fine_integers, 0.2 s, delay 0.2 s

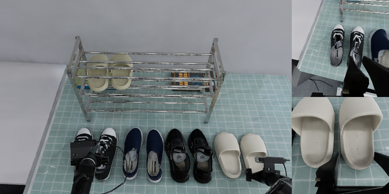R 227 -414 24, 52 0 -85, -1 -100 0, 99. L 213 333 163, 57 14 -81, 15 -99 -7, 32. Camera -191 85 1126, 60 3 -80, 4 -100 0
22694,-41389,2373,30223,-106,8501,9879,21288,33293,16310,-28788,-1880,-9314,3231

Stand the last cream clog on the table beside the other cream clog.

22649,-41201,5004,30295,-185,8698,9960,21294,33295,16295,-28782,-1874,-9322,3222
